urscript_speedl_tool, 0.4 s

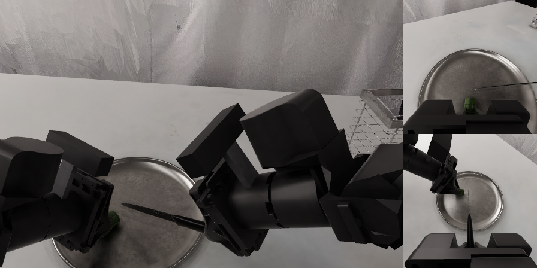R 50 363 246, -57 70 43, 52 -9 85, 14. L -128 442 302, 41 59 70, 86 0 -50, 17. Camera 464, 5 62 78, 100 -8 0

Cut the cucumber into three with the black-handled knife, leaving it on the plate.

speedl(in_tool([0.007, -0.015, 0.026, 0.08, 0.08, 0.07]), a=5) # right
rq_move(255) # right
speedl(in_tool([0.000, 0.000, 0.000, 0.00, 0.00, 0.00]), a=5) # left
rq_move(210) # left
